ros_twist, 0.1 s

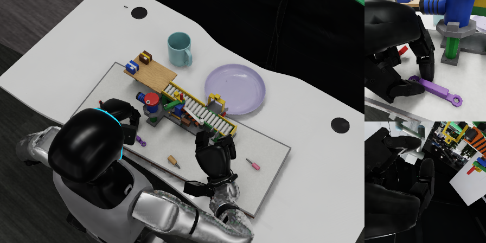R 306 -107 184, 88 28 -39, -2 83 55, 21, tips -9 69 131, -7 100 128, -48 45 62. L 249 149 50, -2 -25 -97, -98 18 -2, 9, tips 6 -82 128, 9 -93 127, -40 -46 63. Camera -286 -384 1383, 42 27 -86, 55 -84 0

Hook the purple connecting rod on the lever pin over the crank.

right_twist: {linear: {x: 0.000, y: 0.000, z: 0.000}, angular: {x: 0.48, y: 0.36, z: 0.09}}
right_gripper: {position: 0.019}
right_thumb: {thumb_x: 0.000, thumb_y: 0.000, thumb_z: 0.000}
right_index: {index_x: 0.000, index_y: 0.000, index_z: 0.000}
right_middle: {middle_x: 0.000, middle_y: 0.000, middle_z: 0.000}
left_twist: {linear: {x: -0.015, y: -0.004, z: 0.036}, angular: {x: -0.03, y: -0.01, z: 0.00}}
left_gripper: {position: 0.000}
left_thumb: {thumb_x: 0.000, thumb_y: 0.000, thumb_z: 0.000}
left_index: {index_x: 0.000, index_y: 0.000, index_z: 0.000}
left_middle: {middle_x: 0.000, middle_y: 0.000, middle_z: 0.000}
